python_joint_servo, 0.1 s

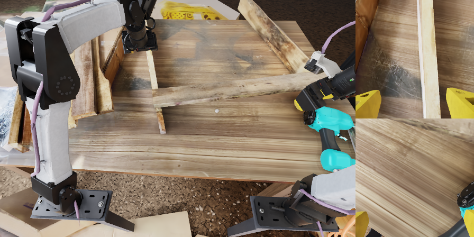R joints -24 85 74 -72 -20 -52, 274 -373 170, 24 27 -93, 50 -86 -12, 93. L joints -22 123 116 -52 -20 -29, 515 163 178, 58 14 -80, 22 -97 -1, 64. Camera -91 -9 565, 59 4 -81, 4 -100 -2
right.servo_j([-0.428, 1.487, 1.285, -1.259, -0.350, -0.911])
right.gripper.move(0.093)
left.servo_j([-0.385, 2.149, 2.025, -0.907, -0.358, -0.508])
left.gripper.move(0.064)

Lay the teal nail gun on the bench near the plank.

right.servo_j([-0.577, 1.427, 1.214, -1.239, -0.186, -0.693])
right.gripper.move(0.094)
left.gripper.move(0.065)
